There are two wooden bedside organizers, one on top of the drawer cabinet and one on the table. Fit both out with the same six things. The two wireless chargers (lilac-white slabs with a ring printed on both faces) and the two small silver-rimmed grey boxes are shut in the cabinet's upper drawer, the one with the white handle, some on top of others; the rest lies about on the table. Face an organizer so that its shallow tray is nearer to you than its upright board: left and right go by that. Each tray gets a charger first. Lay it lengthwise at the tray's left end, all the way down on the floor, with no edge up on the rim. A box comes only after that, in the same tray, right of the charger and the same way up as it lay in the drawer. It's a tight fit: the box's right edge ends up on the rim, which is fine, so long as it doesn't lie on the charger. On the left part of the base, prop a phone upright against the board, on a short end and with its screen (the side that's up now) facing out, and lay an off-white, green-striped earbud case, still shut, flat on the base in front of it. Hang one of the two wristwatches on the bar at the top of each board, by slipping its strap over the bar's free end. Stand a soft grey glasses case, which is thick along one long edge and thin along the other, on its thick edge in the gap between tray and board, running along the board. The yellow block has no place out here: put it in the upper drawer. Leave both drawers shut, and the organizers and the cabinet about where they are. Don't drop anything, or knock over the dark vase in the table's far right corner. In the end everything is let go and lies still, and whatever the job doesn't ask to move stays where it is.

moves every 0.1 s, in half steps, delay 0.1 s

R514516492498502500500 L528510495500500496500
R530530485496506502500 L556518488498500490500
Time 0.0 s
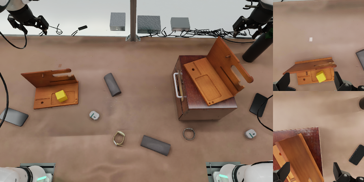C563 R631650397499600499600501492088e633590278 L384656404496599511600504501089e375592278

R530530485496506502500 L558518488500500490500
R539538483496506502500 L574520486500500488460
R539540483498506502500 L583522485502498486460
R530532485 L571516484502498488460
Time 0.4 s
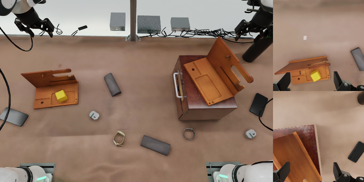C563 R635655395499600496599501489088e634590278 L392660402500600510600500500079e376592278

R533536481500504504500 L575518482502498488463
R537536477498504504500 L581518478500498486478
R529528479 L569512480502498486489
R533532477500504504500 L575514476502498486500
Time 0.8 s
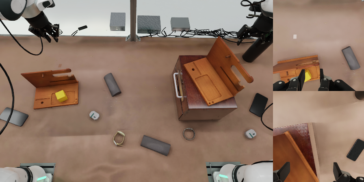C563 R641661393499600494599500486088e634590278 L403664401506599509600494500034e377592278

R533534475500504506500 L581516474502498484500
R527528477500504506500 L567510476502498488500
R529530473500504506500 L573512474502498486500
R531532473500506506500 L579512472502498486500
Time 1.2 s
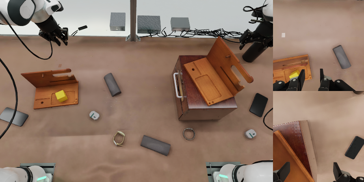C563 R647666391498600491598500482088e636590278 L413667399512599508599488500034e379592277

R523526477502504506500 L567508474502498486500
R525530475502504506500 L573510472500498486500
R527532473500504508500 L579512472500498486500
R521526475502504508500 L565506476502496488500
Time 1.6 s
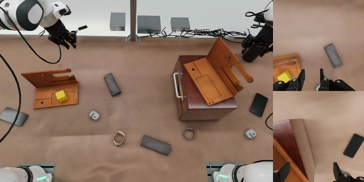C563 R652672388498599489598500479088e636590278 L424671396519598508598481500034e380592277

R525528473500504508500 L573510476502496486500
R529532473500506508500 L581514476502498484500
R521526477502504506500 L567510478500498486500
R525530479502504506500 L573514478500498488500
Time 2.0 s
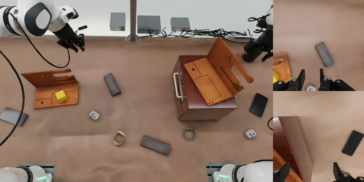C563 R657677385497599487597500476088e638590278 L434673394525597508597475500034e381592277

R527536477502506508500 L579516478500498486500
R521528481502504508500 L569512484502496488500
R525534479500504508500 L577518484500496486500
R529536479500506506500 L583522485500496484500
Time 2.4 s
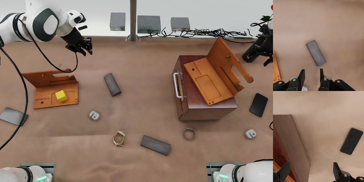C563 R662682382495599485596501473088e639590278 L444676391530595507595470500034e382592276

R522532485500504506500 L570518490500498486500
R526538485500506506500 L576522490500498486500
R528542485500506506500 L584524489500498486500
R522536491500504506500 L572518492500498488500
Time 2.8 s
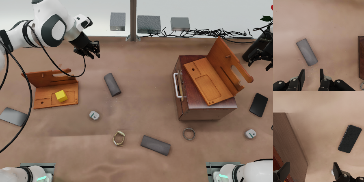C563 R667687379494598483595500470088e640590278 L454679388536593507593464500034e384593277

R526540489500504506500 L578522488500498486500
R528544487500506508500 L584522489498498484500
R522536491502504506500 L570518492500498486500
R526540487500506506500 L576520490500498486500
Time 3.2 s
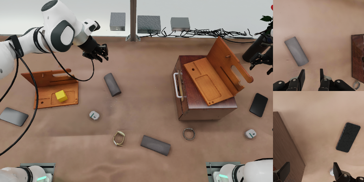C563 R672693376493598481594501467088e641591280 L466683386542590506591458500034e386594279

R528544485500506506500 L584522491500498484500
R522536489500506506500 L572518492500498486500
R526542489500506506500 L578522490500498486500
R530544487500506506500 L584522489500500484500
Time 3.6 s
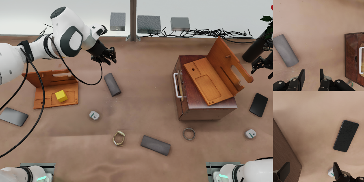C563 R676698373492597479593500464088e642591281 L475686384547588506588453501034e388595281

R524538491502504506500 L572518492500500486500
R526542489500506506500 L578520490500500486500
R528544487500506506500 L584520493500500484500
R522538491500504506500 L574514496502500486500
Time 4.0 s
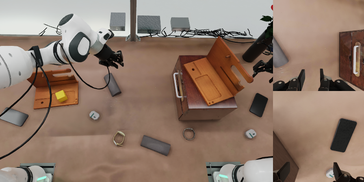C563 R682705370490597477592500461088e644593284 L487690381552585505585447502034e391597283

R526542489500506506500 L582516495502502484500
R528546487500506506500 L590518497503502482500
R522538491502506506500 L578512500502502484500
R524542489502506506500 L586516501502502484500
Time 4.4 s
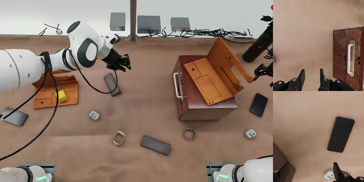C563 R686710368489596475591500459088e645594287 L495693379557582505582443502034e393599286

R528546487500506506500 L592518499501502482500
R522538491502506506500 L582512503502502484500
R526544489500506506500 L588516501502502484500
R528548489500506506500 L594518501503502482500
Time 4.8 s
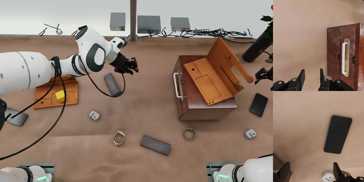C563 R691717365487596474589500455088e647597290 L507697377562579504579438502034e397603289

R522540493502504504500 L582512503502502484500
R526544493500506504500 L588516501503502482500
R528546491500506504500 L594518499501500482500
R522538495502506504500 L580512502502500484500
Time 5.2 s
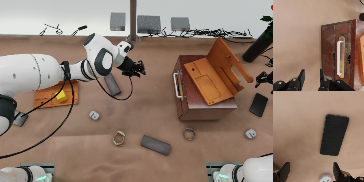C563 R694722363486595472588500453088e649599292 L516700375566575504575434502034e400607292

R528542495502506504500 L588514501503500482500
R530546493500506506500 L594516499503500482500
R524538497500506506500 L582512503502500484500
R530544497500506504500 L590514501501500482500
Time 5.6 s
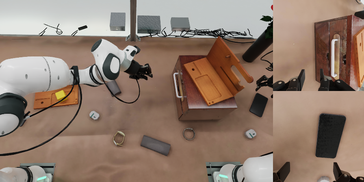C563 R698728360484594471587499450088e651601295 L526703373570571503571430502034e404612296

R534548499500506504500 L596516501501500480500
R528540503502506504500 L582512503503500482500
R528542503500506504500 L584514503503500482500
R528540503500506504500 L580512502503500482500
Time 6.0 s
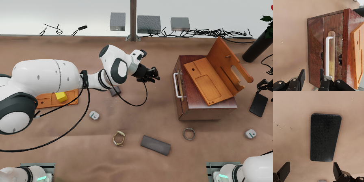C563 R702735357482594469585499447088e653604298 L536707371574567502567426503034e408618299

R526536505 L578508504502500484500
R522530507 L566504506502500486500
R520526507502502504500 L558502508502498486500
R518522509 L552500508502498486500
